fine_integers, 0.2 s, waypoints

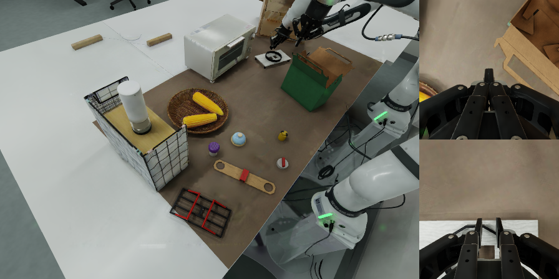R 728 -200 62, 32 -12 -94, -34 -94 0, 20. L 505 94 288, 14 -1 -99, -88 -45 -12, 0. Camera 241 956 716, 35 -45 -82, -73 -68 6
72825,-19972,6155,29892,-5321,5285,2049,50525,9415,28821,-26127,16059,-1911,0

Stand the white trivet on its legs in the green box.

69088,-16913,6815,29837,-5435,5251,2000,56278,10325,27732,-28055,12318,-3474,0
